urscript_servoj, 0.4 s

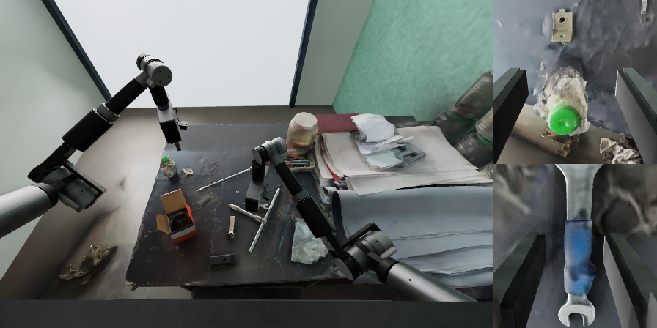R joints 133 -105 -116 -63 7 108 138, 517 -35 19, 0 0 -100, -96 28 0, 25. L joints -142 -82 137 -81 -42 113 21, 666 262 206, 0 1 -100, -93 -36 0, 39. Torso joints 544. Base. Head 0 51. Camera 146 1 743, 62 0 -79, 0 -100 0
servoj([2.3154, -1.8397, -2.0277, -1.1045, 0.1275, 1.8772, 2.4068]) # right
rq_move(176) # right
servoj([-2.4760, -1.4376, 2.3864, -1.4089, -0.7394, 1.9659, 0.3604]) # left
rq_move(133) # left
set_torso([0.544])
set_base([0.000, 0.000, 0.0000])
set_head([-0.0002, 0.8987])

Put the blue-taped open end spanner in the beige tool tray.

servoj([2.3147, -1.8397, -2.0277, -1.1032, 0.1299, 1.8765, 2.4122]) # right
rq_move(255) # right
rq_move(138) # left
set_head([-0.0001, 0.8965])
